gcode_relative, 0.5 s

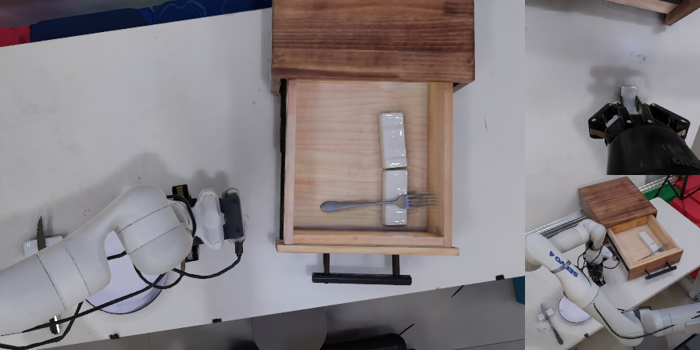R 360 207 17, 0 0 -100, -91 -42 0, 32. Camera 418 83 1003, 7 2 -100, 27 -96 0

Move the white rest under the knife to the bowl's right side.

G91 G1 X-0.3 Y-0.2 Z0.5 A0.0 B0.0 C0.0 S45.6
